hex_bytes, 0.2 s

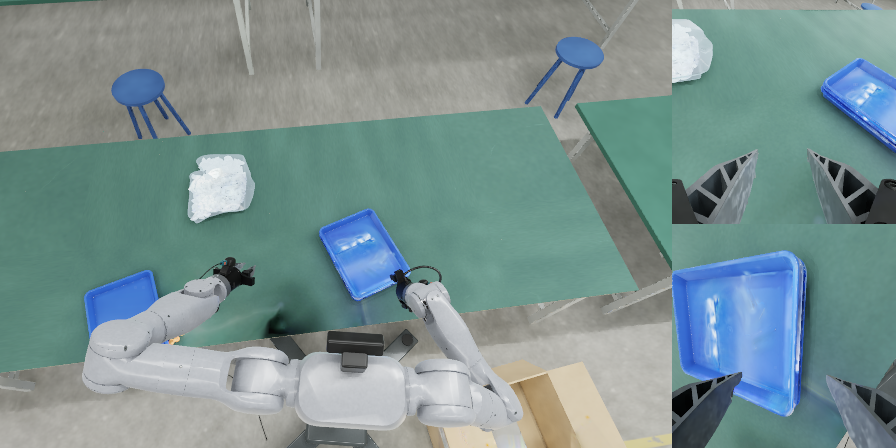R 231 1249 438, -21 87 44, 38 49 -79, 64. L -267 1191 484, 34 65 68, 94 -17 -30, 39. Camera 1406, 2 88 48, 100 -2 0

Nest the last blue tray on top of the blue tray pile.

done
